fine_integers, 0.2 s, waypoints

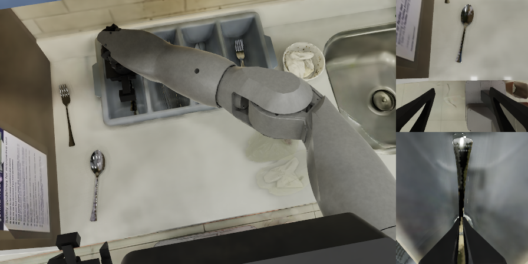R 660 162 51, 7 0 -100, 0 100 0, 6. L 186 303 110, 57 -1 -82, 1 -100 1, 89. Camera 177 33 991, 29 -5 -96, -16 -99 0
66011,16250,5134,32,30760,-31,636,18610,30311,10961,29915,124,9333,8938

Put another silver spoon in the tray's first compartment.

65779,16480,3677,-85,30835,-131,2172,18607,30305,10954,29911,121,9324,8938
